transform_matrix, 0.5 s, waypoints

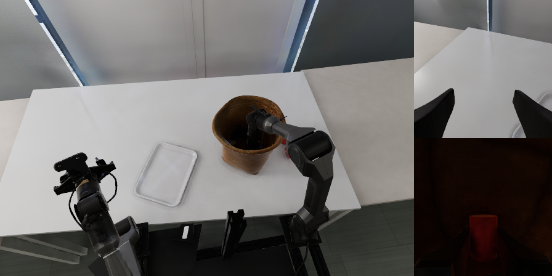R 304 -180 49, -5 -8 -100, 87 -49 -1, 34. L 172 393 280, 75 44 -50, 46 -88 -10, 79. Camera -182 21 972, 53 -1 -85, -6 -100 -2
right matrix: 0.486 0.873 -0.052 0.304 0.869 -0.488 -0.076 -0.180 -0.092 -0.008 -0.996 0.049; gripper: 0.034
left matrix: 0.484 0.457 0.746 0.172 0.157 -0.884 0.440 0.393 0.861 -0.096 -0.500 0.280; gripper: 0.079

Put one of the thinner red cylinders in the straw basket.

right matrix: 0.480 0.876 -0.032 0.310 0.873 -0.481 -0.082 -0.180 -0.088 0.011 -0.996 0.047; gripper: 0.000
left matrix: 0.486 0.457 0.745 0.172 0.156 -0.884 0.441 0.393 0.860 -0.098 -0.501 0.280; gripper: 0.080
